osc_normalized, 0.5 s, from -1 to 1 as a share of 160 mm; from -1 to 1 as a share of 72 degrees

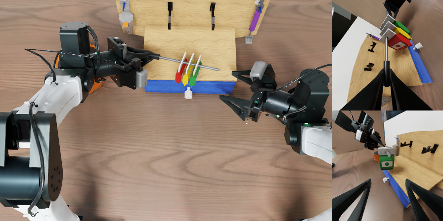R 358 -103 152, 45 87 -19, 88 -47 -7, 70. L 431 95 168, 38 -86 -34, -58 6 -81, 13. Camera 11 34 915, 35 2 -94, 1 -100 -2

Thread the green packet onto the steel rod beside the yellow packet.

[-0.003, -0.099, 0.052, 0.000, 0.007, 0.006, -0.55, 0.239, -0.032, 0.088, 0.084, 0.057, 0.128, 1.00]
